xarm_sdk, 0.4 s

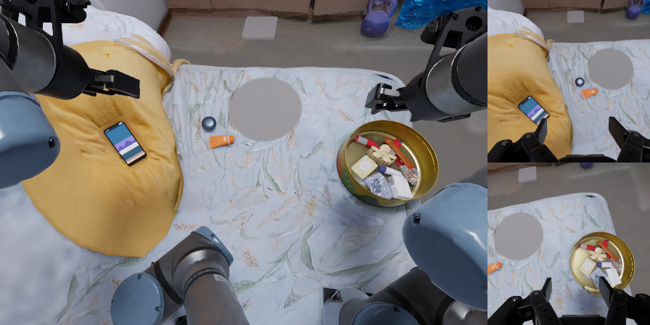R 399 -233 406, 42 -4 -91, -17 -99 -3, 71. L 373 305 458, 48 -2 -88, -2 -100 1, 88. Camera 86 5 809, 41 10 -91, 11 -99 -6
right.set_servo_cartesian([399.0, -232.7, 406.5, -178.0, -24.8, -10.6])
right.set_gripper_position(691)
left.set_servo_cartesian([373.3, 305.2, 457.8, 179.5, -28.4, -1.1])
left.set_gripper_position(850)

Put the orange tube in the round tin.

right.set_servo_cartesian([438.9, -99.2, 324.3, -174.8, -15.4, -33.8])
right.set_gripper_position(695)
